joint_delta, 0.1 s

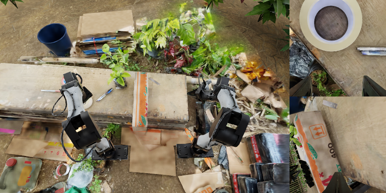R joints -23 87 56 -49 -55 15, 310 -233 151, 42 71 -56, -31 -47 -83, 0. L joints 27 88 69 -54 -2 -21, 293 405 137, 24 16 -96, 73 -68 7, 53. Camera -125 41 951, 47 0 -88, -2 -100 -1

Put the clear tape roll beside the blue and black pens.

L581616579519494477497
